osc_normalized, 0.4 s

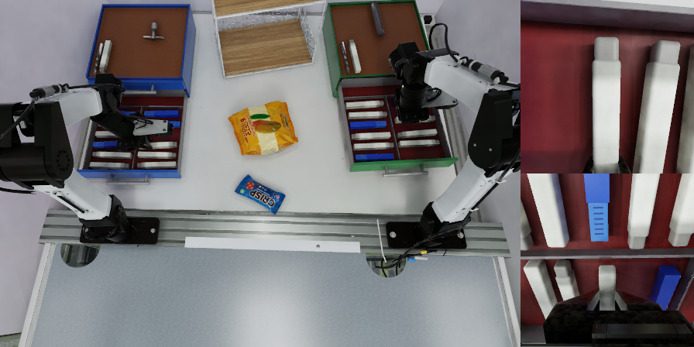R 322 -382 78, 3 -30 -95, 100 6 1, 16. L 252 363 34, 1 -31 -95, -100 -6 1, 15. Camera -162 28 898, 35 1 -94, 1 -100 0

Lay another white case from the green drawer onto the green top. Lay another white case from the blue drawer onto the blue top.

[0.104, 0.062, 0.383, -0.002, -0.009, 0.302, 1.00, 0.126, 0.063, 0.431, 0.001, -0.017, 0.281, 1.00]
